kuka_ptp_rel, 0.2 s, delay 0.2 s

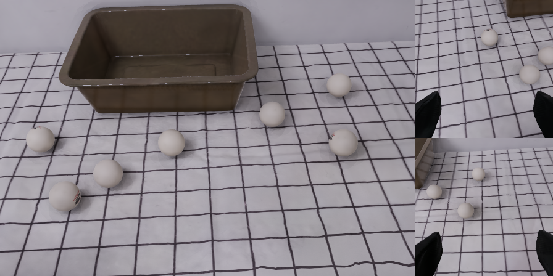R joints 1 32 -15 3 21 -1, 219 -283 185, 82 5 -57, 3 -100 -4, 82. L joints -6 33 -13 -8 25 8, 200 268 155, 75 -9 -66, -14 -99 -2, 82. Camera -16 -33 443, 69 2 -73, 0 -100 -3

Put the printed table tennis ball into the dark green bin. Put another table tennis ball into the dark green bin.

R: PTP_REL {A1 1.69, A2 9.62, A3 -5.13, A4 -0.85, A5 0.67, A6 0.78}
R: GRIP(67.4)
L: PTP_REL {A1 -3.19, A2 9.51, A3 -4.11, A4 0.28, A5 -0.18, A6 -0.48}
L: GRIP(67.7)
